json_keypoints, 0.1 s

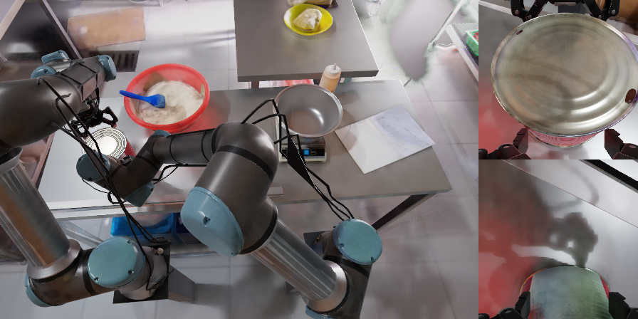R 353 410 56, 45 21 -87, -42 91 0, 88. L 482 470 59, -47 -22 -85, -42 91 -1, 87. Camera -145 1 944, 49 -3 -87, -8 -100 -1
{"right": {"points": [298.5, 385.8, 160.2, 375.2, 361.7, 56.1, 329.9, 459.3, 55.7]}, "left": {"points": [538.5, 496.6, 160.9, 459.3, 518.3, 58.2, 504.7, 420.9, 58.8]}}

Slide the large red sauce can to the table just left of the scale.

{"right": {"points": [300.1, 385.4, 165.3, 377.1, 361.7, 61.4, 331.9, 459.3, 61.3]}, "left": {"points": [537.5, 495.9, 162.5, 457.5, 517.1, 60.4, 502.9, 420.0, 61.0]}}
